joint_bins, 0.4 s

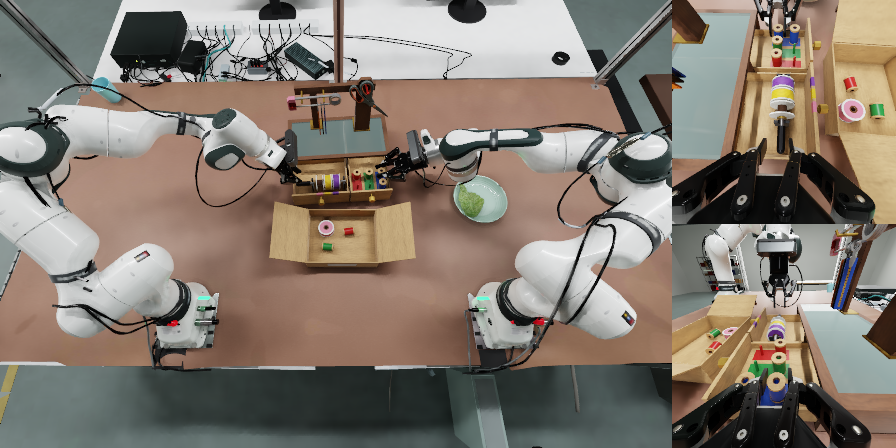R joints -48 73 67 -130 5 166 -103, 478 -143 74, -7 90 -44, 100 8 0, 35. L joints 43 54 -73 -132 60 150 16, 442 158 101, 3 -45 -89, -100 -7 0, 38. Camera -110 8 1027, 37 1 -93, 0 -100 -1

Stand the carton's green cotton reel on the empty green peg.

151 64 141 107 135 150 183 116 128 128 128 128 128 128 128 110
